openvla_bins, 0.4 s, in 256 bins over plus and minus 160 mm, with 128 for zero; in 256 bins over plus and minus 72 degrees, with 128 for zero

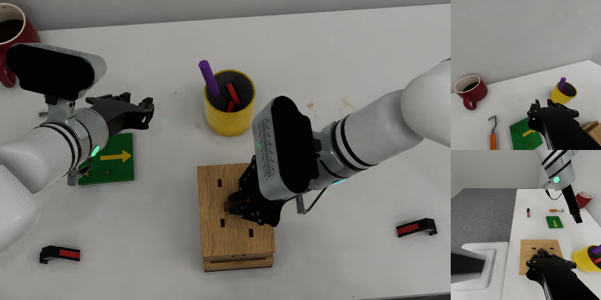R 17 70 722, -55 36 75, -7 -92 40, 10. L -126 -66 771, 27 -31 91, 95 23 -20, 27. Camera 795, 0 -39 -92

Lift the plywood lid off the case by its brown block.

129 126 122 129 128 128 0 56 158 133 133 113 109 116
